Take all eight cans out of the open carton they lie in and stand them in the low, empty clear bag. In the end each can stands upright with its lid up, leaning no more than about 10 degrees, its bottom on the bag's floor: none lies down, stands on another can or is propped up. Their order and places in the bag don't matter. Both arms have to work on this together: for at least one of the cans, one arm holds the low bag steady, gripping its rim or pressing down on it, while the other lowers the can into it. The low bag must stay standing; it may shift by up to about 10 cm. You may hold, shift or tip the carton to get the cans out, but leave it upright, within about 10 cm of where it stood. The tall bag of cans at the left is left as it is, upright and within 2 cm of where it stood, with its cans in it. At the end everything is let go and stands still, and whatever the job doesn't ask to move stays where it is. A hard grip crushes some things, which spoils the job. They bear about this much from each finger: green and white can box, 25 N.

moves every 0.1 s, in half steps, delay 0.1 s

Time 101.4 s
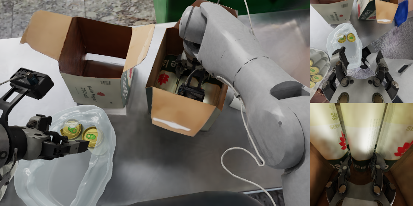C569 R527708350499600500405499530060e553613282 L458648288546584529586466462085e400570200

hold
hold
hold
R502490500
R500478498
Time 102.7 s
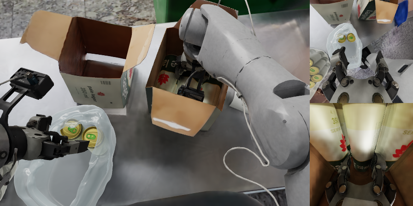C569 R527708349499600501405498530061e553611282 L458648288546584529586466462085e400570200

R501514492498500498471
R501514492498500498471
R499506492496498498475
R499506492496498498475
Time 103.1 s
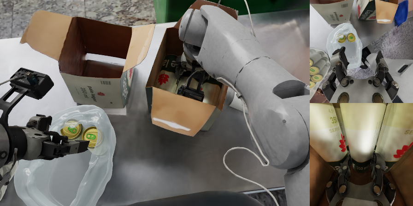C569 R527708349499600500405499530058e553611282 L458648288546584529586466462085e400570200

R498506494498500500475
R498498498
R500490500
R500482500
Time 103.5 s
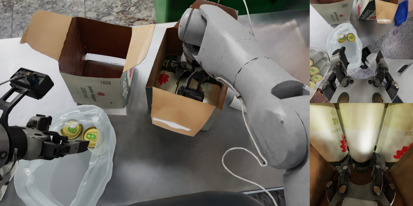C569 R527708348500600499405500530057e553612282 L458648288546584529586466462085e400570200

R498476502
R498482504
R496490504
R496494502
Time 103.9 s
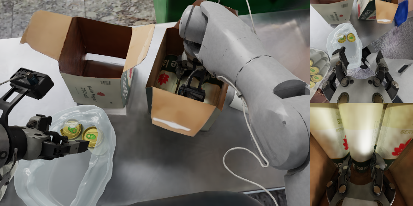C569 R527706348500600499405500530057e553610281 L458648288546584529586466462085e400570200

R496494504
R496494504
R496494504
R496496502
R496496502
hold
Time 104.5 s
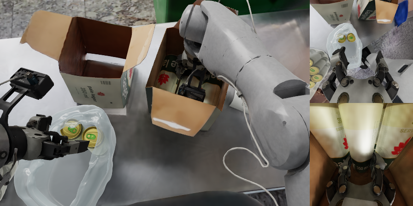C569 R527705349500600499405500530057e553610281 L458648288546584529586466462085e400570200

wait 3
R500494500
R500488500
R500480498
R500474498
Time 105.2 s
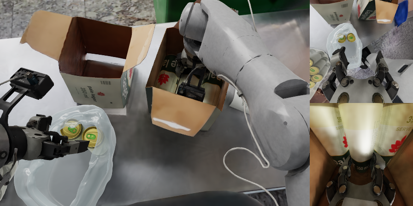C569 R527703349499600500405499530056e553609281 L458648288546584529586466462085e400570200

R502468500
R502466500
R504466500
R502466500
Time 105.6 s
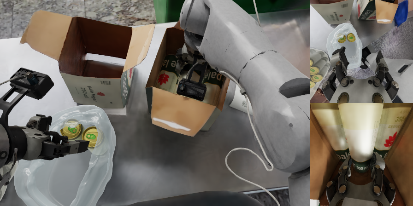C569 R526697349499600499405499530056e553606280 L458648288546584529586466462085e400570200

R504466500
R502466500
R504466500
R504466500
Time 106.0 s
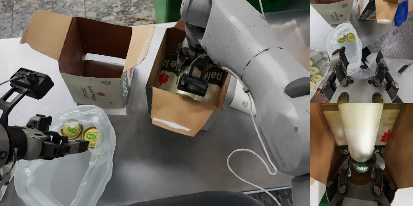C569 R526689348499600499405499530056e553602278 L458648288546584529586466462085e400570200

R504466502
R502464502
R502464502502500498490
R502464502
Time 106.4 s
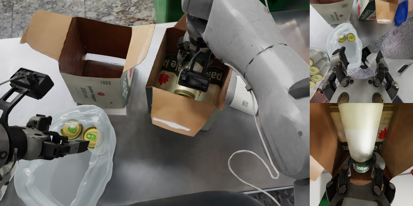C569 R526683348499600499405499530056e553599277 L458648288546584529586466462085e400570200

R504464502
R504464502
R504464502
R502464502
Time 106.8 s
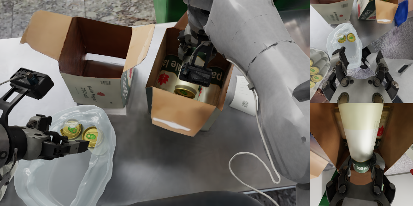C569 R526674348499600499405500530056e552596275 L458648288546584529586466462085e400570200

R502464502
R502464502
R504464502
R504466502
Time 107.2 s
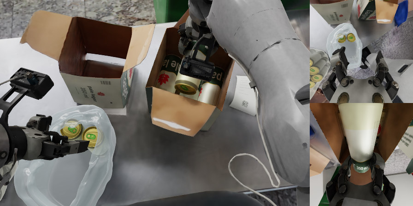C569 R526668348499600499405500530056e551595274 L458648288546584529586466462085e400570200

R504466502
R502464502
R502478502
R502494502
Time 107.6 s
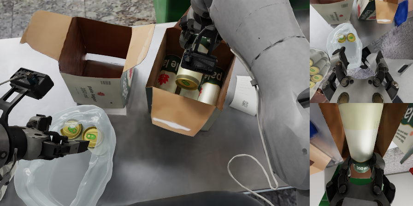C569 R526661348499600500405499530056e551594274 L458648288546584529586466462085e400570200

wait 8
R496498498
R492496493
R479488485500502504490
R466480476497504508490
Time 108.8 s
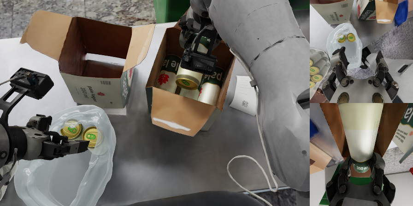C569 R525661347500600500405500530056e550593273 L458648288546584529586466462085e400570200

R460476471495504508490
R460476471495506508490
R460478471495506508490
R462478471495506508490
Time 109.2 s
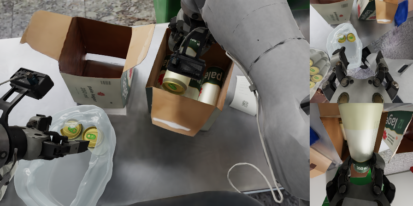C569 R517656342494600497406496535056e549589270 L458648288546584529586466462085e400570200

R462478471495506508490
R460478471495504508490
R460478469493504508490
R460478469493506508490
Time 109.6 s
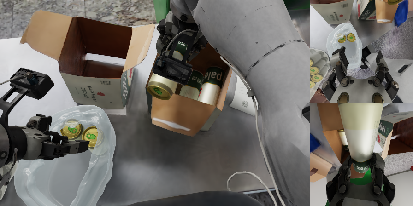C569 R511653337490599495408493539056e548586268 L458648288546584529586466462085e400570200

R460482471493508510490
R460484471493508512490
R462490471493510514490
R462492471491512515490
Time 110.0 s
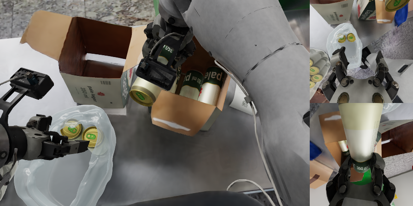C569 R503650331483598491411489545056e548584266 L458648288546584529586466462085e400570200

R464496469487514519490
R464500471487516521490
R464506471486518523490e507486488
R464508471484520523490
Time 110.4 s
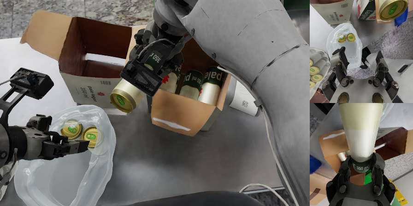C569 R494650324465592485420479557056e551582264 L458648288546584529586466462085e400570200

R470512472485522521490
R466512470482522525490
R466510470482520525490e497486486
R466510472482520525490e491488483
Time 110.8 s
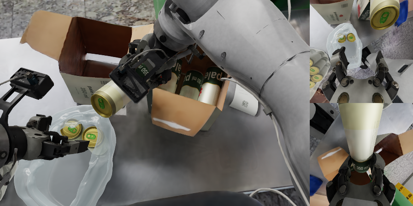C569 R486652319447582481435474571056e552579262 L458648288546584529586466462085e400570200

R468516474485522521490
R466516472484522523490
R466514470482520523490
R466512470482520523490
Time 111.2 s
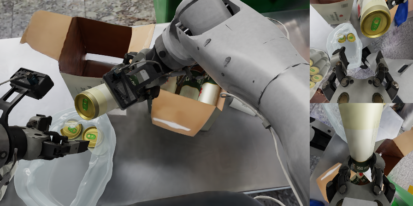C569 R480655314433572482449473582056e552577260 L458648288546584529586466462085e400570200

R464512471484522525490
R464512469482522525490e526500508
R466516464483518521490e529502512
R467510462484516523490
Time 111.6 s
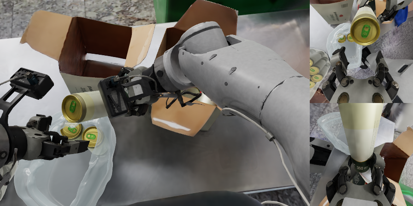C569 R472659309420558487467476591056e553576260 L458648288546584529586466462085e400570200

R473514458489510515490
R481516457493504508490
R484512465496504506490
R488508471
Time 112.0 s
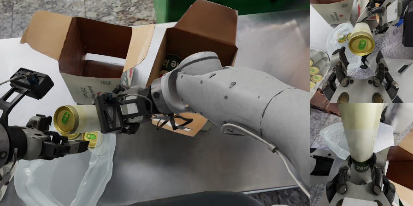C569 R468662300414550489476479595056e555576260 L458648288546584529586466462085e400570200

R492506475e510500503
R493504479e510500503
R493500485
R493502487
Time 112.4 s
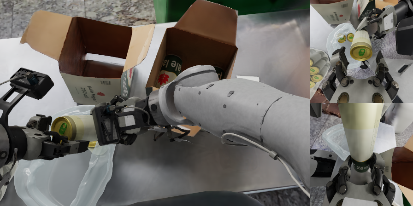C569 R467664297414550489476479595056e555576260 L458648288546584529586466462085e400570200

R493500487
R495500486
R495500488
R495500492
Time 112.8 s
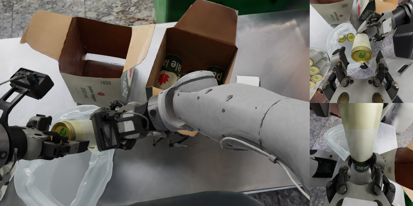C569 R466665294414549489476479595056e555576260 L458648288546584529586466462085e400570200

R494498496
R494496498
R496496498
R496496498
R496494500
R496494500
R498496500
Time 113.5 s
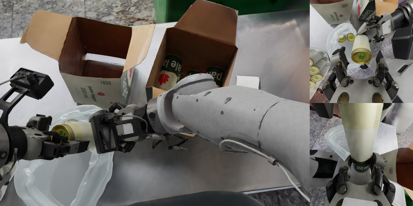C569 R466665293414549489477479595056e554576259 L458648288546584529586466462085e400570200

hold
hold
L498504500500500502460
L498508500500500502460
L498506500500500500460
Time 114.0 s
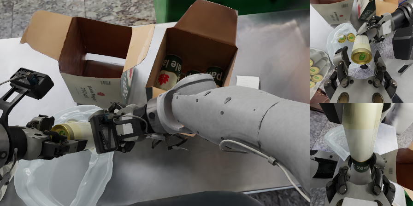C569 R466665293413549489477480595056e554576259 L458648288545584530586467462061e400570200

L500504500500500500472
L500504498498500500472
L500504498498500500472
R498498500500500500522 L500504498
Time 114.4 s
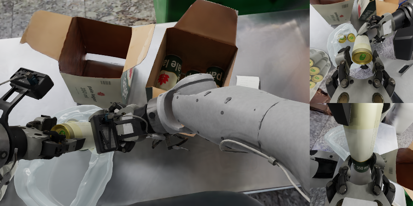C569 R466665293413549489477479595056e554576259 L458648289546584530586466462061e400570200

R498498500500498500522 L500504498
R500502500500498498517
R504508500 L500496504
R504508500 L500496504
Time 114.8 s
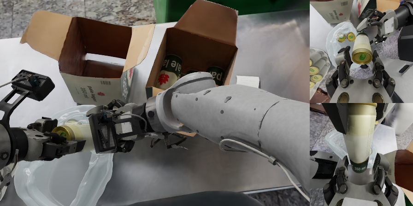C569 R465664294413548489476479595077e555576259 L458649288546584529586466462061e400570201

R504506500
R502506498
R508496499 L500500500
R514486501 L500500498500498502490
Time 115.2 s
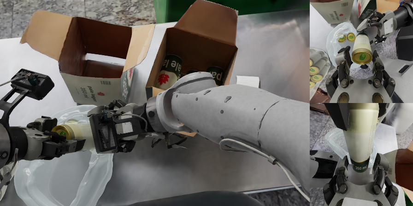C569 R466665294414549489476480595077e555576259 L458649288546584529586466462061e401570201

R516478503 L502502496491488507490
R516476505 L505504492485482513490
R518476503 L505506492483478517490
R518476503e528490494 L505506492481476517490
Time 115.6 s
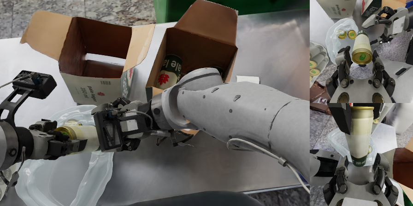C569 R469661294414549488476480595077e557574257 L458649287537589527592469474061e405566202

R516476503e528492494 L507506492481476517490
R516476503 L505508492481476519490
R516482507502498498495 L505508490481476519490
R517486511504496496495 L505506490481476517490
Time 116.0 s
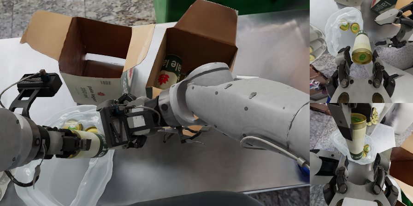C569 R472657294414550488475480595076e561572256 L460651285520596517598480499061e418560207

R517488517506494494500 L505506492481476517490
R519490521507494492500 L505508492481476517490
R516492523509492493500 L505510492483476515490
R516494523509492491500 L502512494485478513490
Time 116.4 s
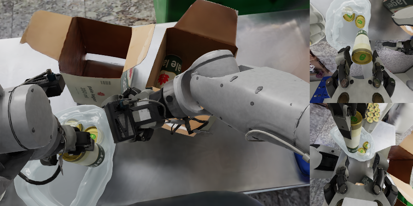C569 R476656297418555486469478592073e562572256 L461652283508599508598491516061e427557212

R516494523507492490500 L502516496487480511490
R517494521507492490500e513506509 L500518496491480507490
R515494521507492492500e513506511 L498522496494480506490
R515492521506492494500 L498524498496480504490
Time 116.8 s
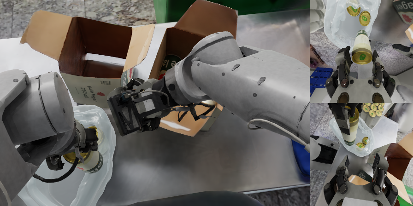C569 R480656301423562484461476589073e563572256 L461655283501600501595499532061e434557216

R515494521507492492500 L498526498498482502490
R517494521507492490500 L496526498500482500490
R517494521507492490500 L494528496498482502490
R515496521507492492500 L494528496498482502490e528498508
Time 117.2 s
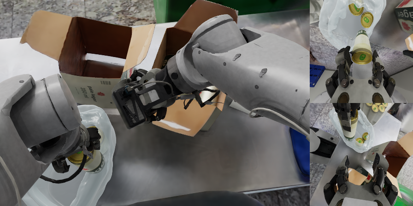C569 R483655305429568482454474585073e564573258 L462660283501600501590499544061e436557219

R515496519507492492500 L496528496498482502490e534498506
R515496519507492490500 L492526495498482502490
R515494519507492492500 L492528495498482502490
R515494519507492492500 L494530496498482502490
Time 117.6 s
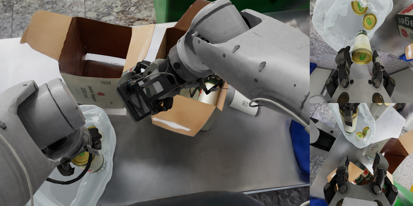C569 R487655309435574481447474581073e563574259 L462665283501600500583499555061e441557221

R515494519505492492500 L494528496498482502490e532500508
R513492521507490492500e482504503 L494526496498482502490e536500506
R515494521507490492500e476504500 L492526495500484502490
R517498521507492488500 L494528496500486502490
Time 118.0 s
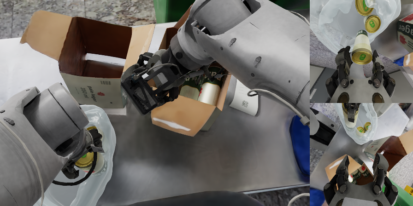C569 R490653313441578480440474576073e562575260 L462670283501600500575499566061e445557223

R517498519507492488500 L494528496498492502490
R515498519507492490500 L496528496498496500490
R513498519507492492500 L496528496
R513500519507492492500e466504498 L494528494e515506515
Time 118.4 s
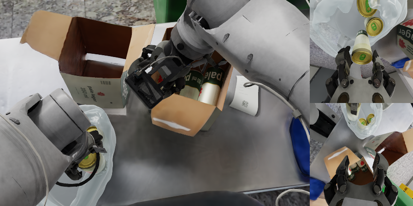C569 R494653317449584481434475571073e559577261 L462675283501600501572499569061e447558226

R513502517505492492500e458504495 L494528496e515506515
R519506519507492486500 L494528496
R517506521507492488500 L496528496
R515506519507492490500 L496528494
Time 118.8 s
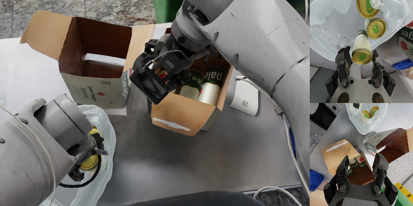C569 R498654321456588482428477565073e554578262 L462681283501600500572499570061e449560229

R515506517507492492500 L494526494
R515506517507490492500e480510505 L496526496
R517508519505492490500e478512504 L496528496
R517510519507492488500 L496528496
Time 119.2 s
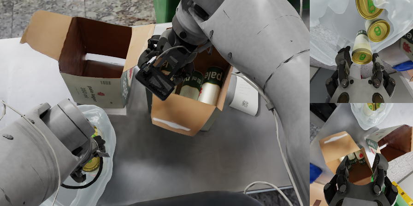C569 R502655325464592484422480559073e551580263 L462687283501600500572499570061e450562233

R515508519507492490500 L494528496
R515506517507492490500 L494528494
R515508519507492490500 L496528494
R515508517505490492500 L496528494
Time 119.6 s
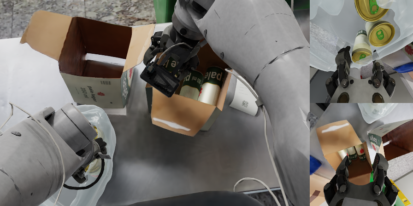C569 R505657329471595486418482554073e549582264 L462691283501600500572499570061e450564236

R517508517505490492500 L496522496
R517508519507492490500 L494516496
R515508519507492490500 L496510498
R515508517505492490500 L496506498
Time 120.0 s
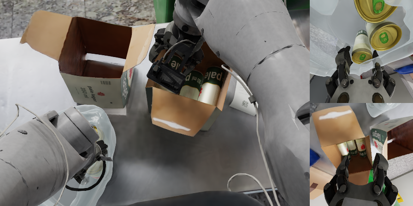C569 R508658333478597489413486547073e548585266 L461695283501600500572499570061e451566239

R515508517505492490500 L496504498500498502514
R515508517507492490500e505510510 L496502500500498502508
R515508517507492490500e507510511 L496490498498500502505
R513506517504492494500 L496480496
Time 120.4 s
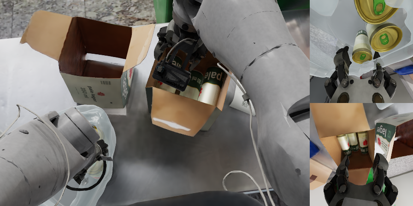C569 R512660337487599493409491541073e547587268 L461695282500600500571500570069e451565239

R515508519505492492500 L498474498
R517508519507492492500 L498474498
R507504509504494494500 L498484498
R509504509502496494500 L496486498
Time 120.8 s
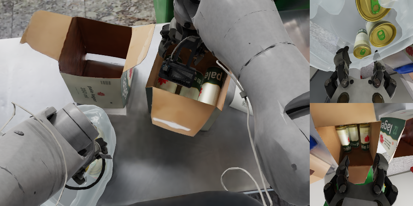C569 R515661340492600496407494536073e546589269 L461690283500600500571500570069e451564236

R511504511502494494500 L496484496
R509506511504496494500 L498484498
R507504511504496494500 L498486496
R509504509502494494500e506508506 L496486496
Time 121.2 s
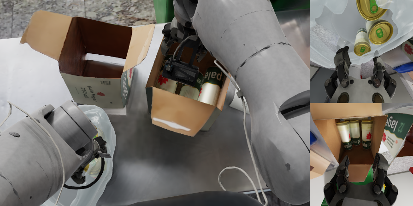C569 R517662342497600499405497532073e546590270 L461687283500600500571500570069e451562234

R509504509502496494500e507508509 L496486496
R504504506502498498500 L496488496
R502502504 L498490496500500500518
L498490496500500500518
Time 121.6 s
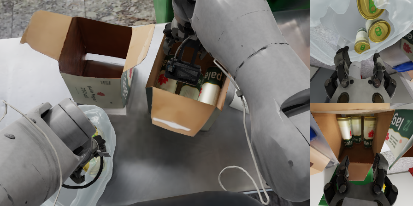C569 R518663344500600500405500530073e546591270 L461685283500600500571500570072e450561232

L496490496498500500511
L496492496
L496492498
L496492496
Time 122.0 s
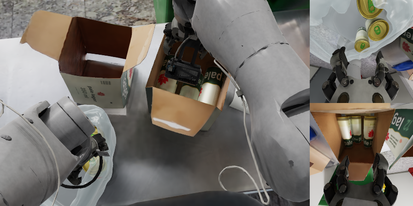C569 R518663344500600500405500530073e546591270 L461683283501600500572500570085e450561231

L496492498
L496492498
L498490498
L498490496
